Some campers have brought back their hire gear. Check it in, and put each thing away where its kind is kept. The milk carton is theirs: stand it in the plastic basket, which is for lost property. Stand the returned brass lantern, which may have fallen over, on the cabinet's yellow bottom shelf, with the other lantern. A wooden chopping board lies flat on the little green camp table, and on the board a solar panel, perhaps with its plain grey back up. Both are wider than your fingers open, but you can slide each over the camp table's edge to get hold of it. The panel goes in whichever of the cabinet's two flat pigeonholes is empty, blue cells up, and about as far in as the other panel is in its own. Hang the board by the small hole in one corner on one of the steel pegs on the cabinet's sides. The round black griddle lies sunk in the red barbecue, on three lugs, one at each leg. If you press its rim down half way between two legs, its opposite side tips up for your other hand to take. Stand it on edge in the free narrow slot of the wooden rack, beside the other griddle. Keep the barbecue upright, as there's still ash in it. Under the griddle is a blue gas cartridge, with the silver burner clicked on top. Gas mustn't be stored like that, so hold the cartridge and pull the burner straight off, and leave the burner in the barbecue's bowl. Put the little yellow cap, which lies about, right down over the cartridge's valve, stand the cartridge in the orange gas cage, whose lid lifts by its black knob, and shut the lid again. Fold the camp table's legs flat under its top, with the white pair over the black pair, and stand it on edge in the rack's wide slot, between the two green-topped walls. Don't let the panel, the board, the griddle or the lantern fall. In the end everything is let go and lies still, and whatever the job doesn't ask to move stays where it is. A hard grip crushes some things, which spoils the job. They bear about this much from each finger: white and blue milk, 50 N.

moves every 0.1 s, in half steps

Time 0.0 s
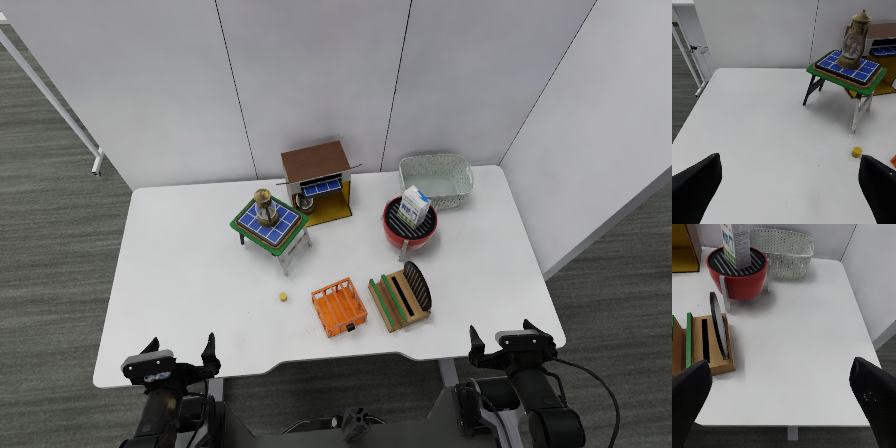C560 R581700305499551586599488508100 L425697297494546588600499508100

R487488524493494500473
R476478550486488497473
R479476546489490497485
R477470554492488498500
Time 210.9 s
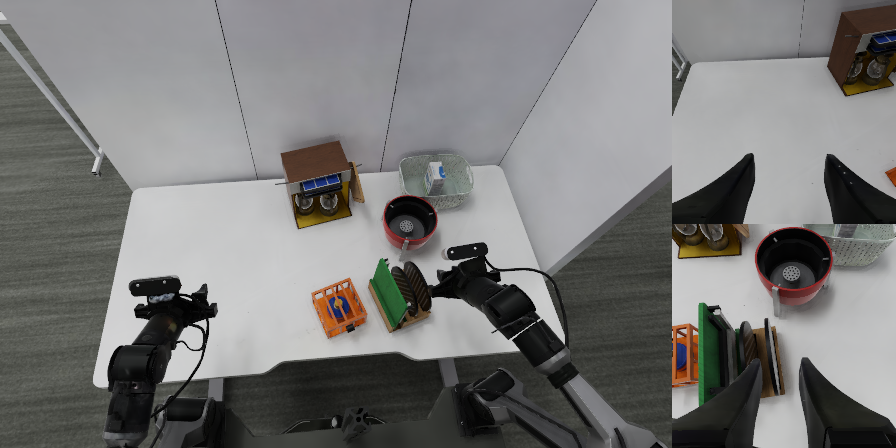C560 R560698334485575565598501522026 L426689321501563578600499500049

R564468489519516505500
R555470490518514506500
R541474494516512504500
R529474494515508505500
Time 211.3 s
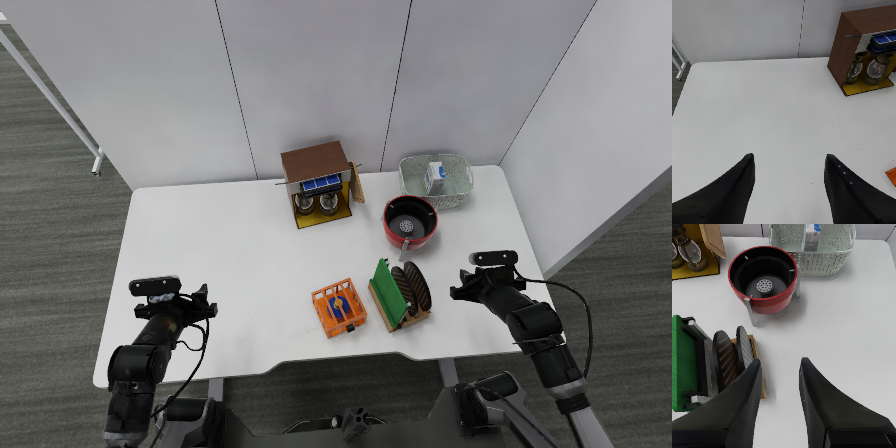C560 R570694332490568572599501513026 L426689321501563578600499500049

R522476494515508505500
R520478495513508502500
R514482496511506503500
R517482497511506503500
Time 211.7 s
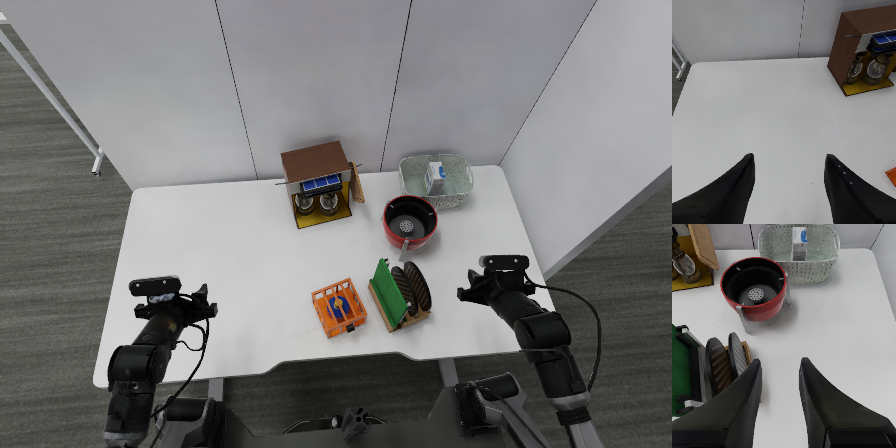C560 R574691331493565576600501509026 L426689321501563578600499500049

R517484497511506503500
R511482498511504503500
R511482498511504503500
R506484499508504502500
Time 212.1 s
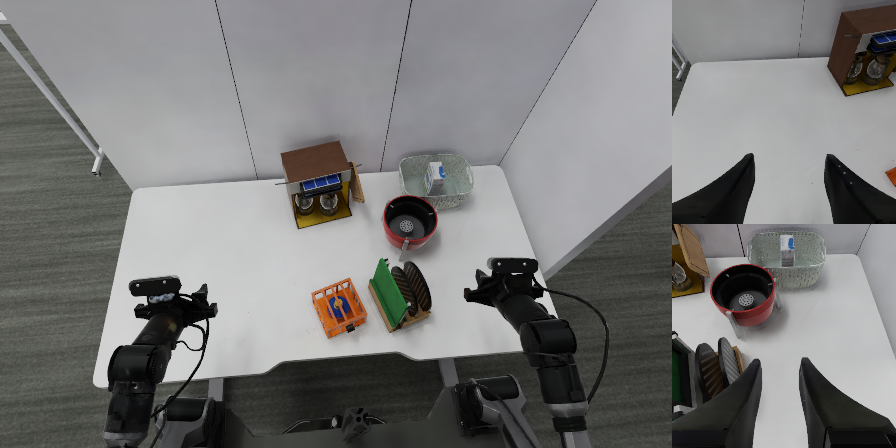C560 R577690330496562578600500505026 L426689321501563578600499500049

R500488500507502503500
R497490502505500504500
R498490501
R498490501
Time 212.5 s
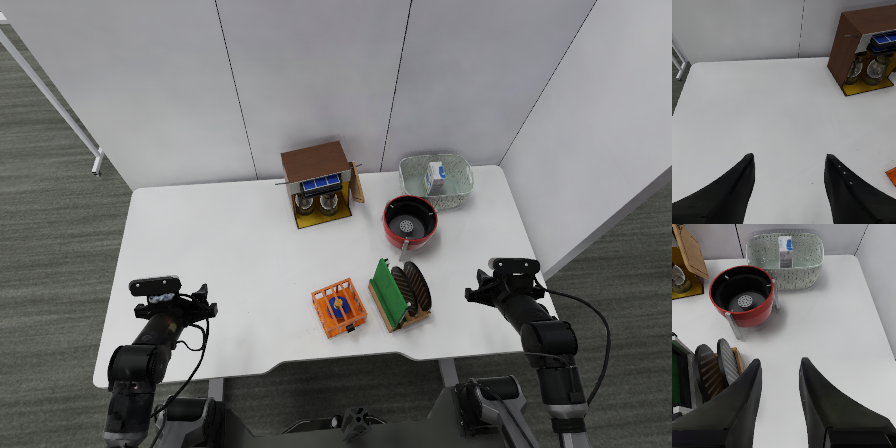C560 R577690330496562578600500505026 L426689321501563578600499500049

R497490502
R498492501
R498494501
R498496501
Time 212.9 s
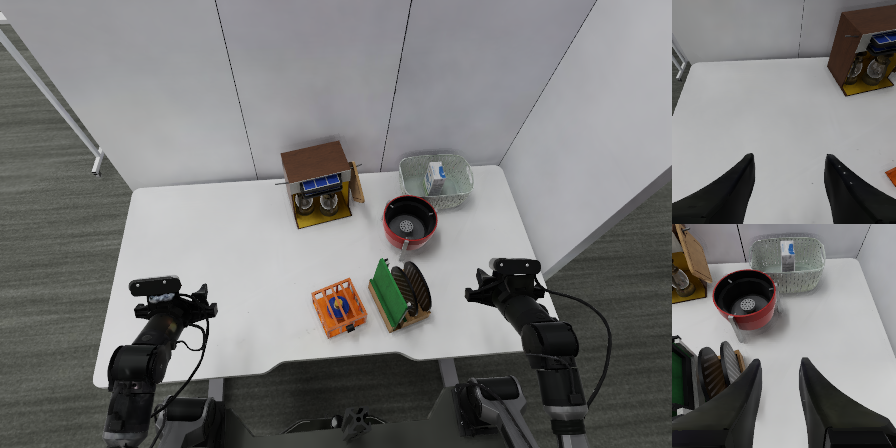C560 R577689330495560580600501505026 L426689321501563578600499500049

hold
hold
hold
hold
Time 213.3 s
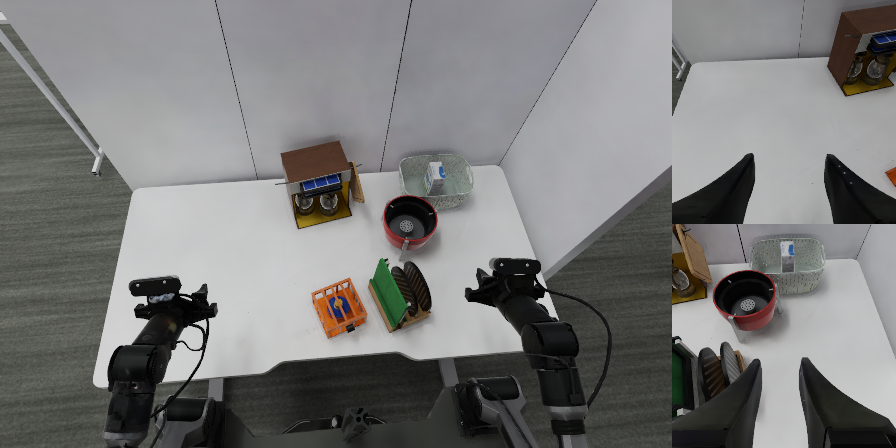C560 R577689330495560580600501505026 L426689321501563578600499500049

hold
hold
hold
hold
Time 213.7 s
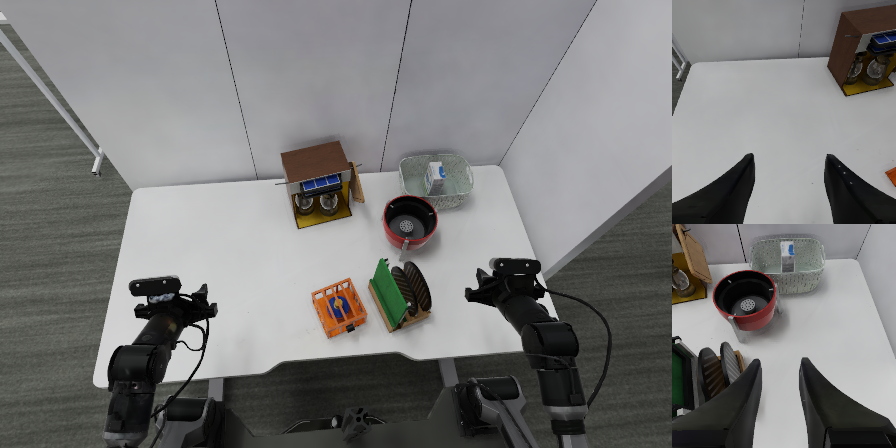C560 R577689330495560580600501505026 L426689321501563578600499500049

hold
hold
hold
hold
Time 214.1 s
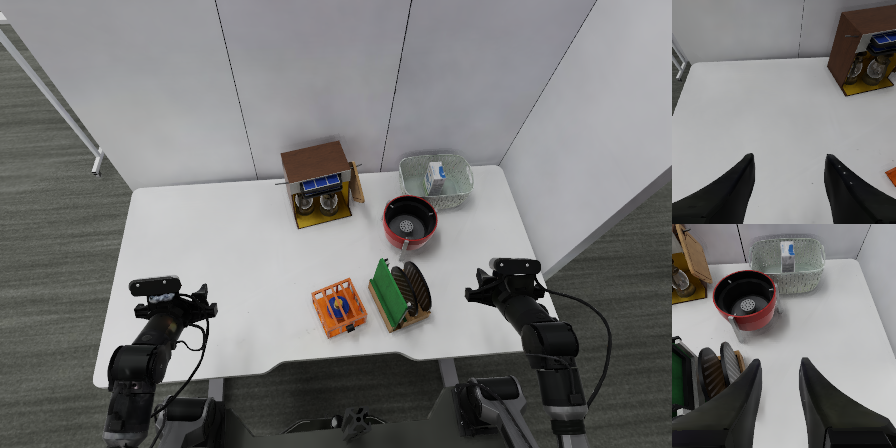C560 R577689330495560580600501505026 L426689321501563578600499500049

done
